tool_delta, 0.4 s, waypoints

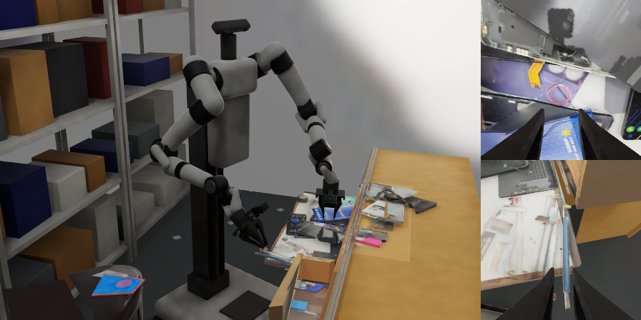R 74 819 1448, 66 65 -38, -50 0 -87, 17. L 322 819 1655, -1 100 -4, -98 0 18, 33. Base. Camera 862, 0 34 94, 100 0 0

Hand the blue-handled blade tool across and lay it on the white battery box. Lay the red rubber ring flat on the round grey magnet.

R497503504500500500501 L503503507499498499499 B500500500
